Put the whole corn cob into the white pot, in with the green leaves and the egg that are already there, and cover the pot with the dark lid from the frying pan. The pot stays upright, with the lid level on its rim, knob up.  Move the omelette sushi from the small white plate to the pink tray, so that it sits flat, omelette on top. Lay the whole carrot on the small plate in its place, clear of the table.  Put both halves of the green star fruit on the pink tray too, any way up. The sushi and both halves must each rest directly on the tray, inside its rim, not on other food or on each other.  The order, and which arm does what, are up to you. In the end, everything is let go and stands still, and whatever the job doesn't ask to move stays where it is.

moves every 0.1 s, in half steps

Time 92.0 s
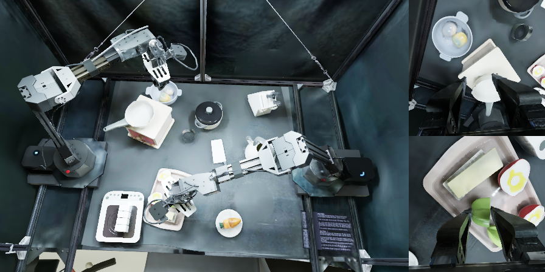C566 R482753300476597499438485577029 L466707398501600500549500413042

R506510490
R506508490
R506508490
R506506490
R504508493
R506508490
R504506491
R506508490
R506508490
R506506490
R506506490
R504506491
R504510491
R504514491
R504512493501498498517
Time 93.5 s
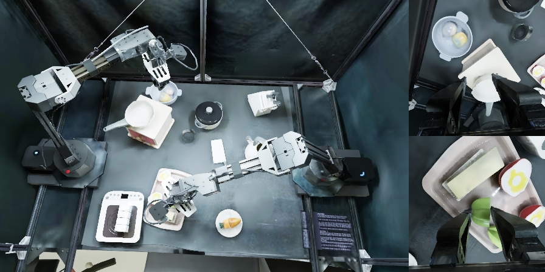C566 R482754300476597500438485577030 L466707398501600500549500413042

R506510492501498498517
R506508490501498498512
R503506489
R504506491
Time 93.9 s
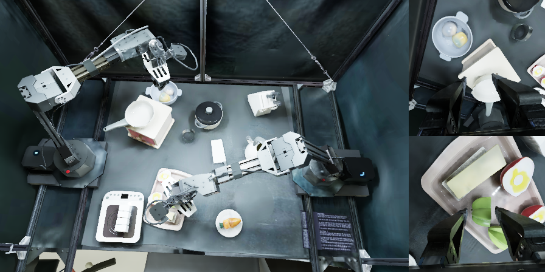C566 R482755300477597500438485577044 L466707398501600500549500413042

R501504489
R505478488
R508454490
R508428490
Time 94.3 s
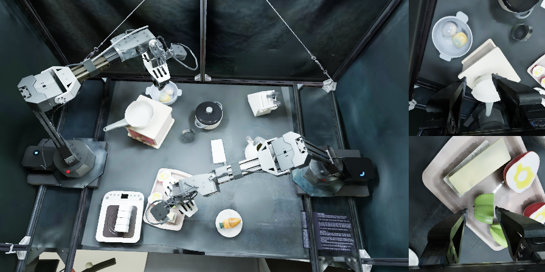C566 R484755301479598501437486577044 L466707398501600500549500413042

R501402489
R510402491499500496500
R521410494501500489500
R546430501504500476500
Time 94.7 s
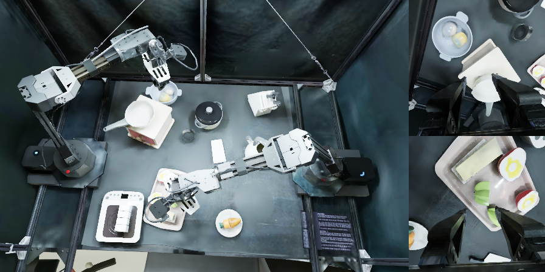C566 R488742302487599502437490577044 L466707398501600500549500413042

R561438503505500470500
R557448504502500477500
R549454504501500487500
R527464499
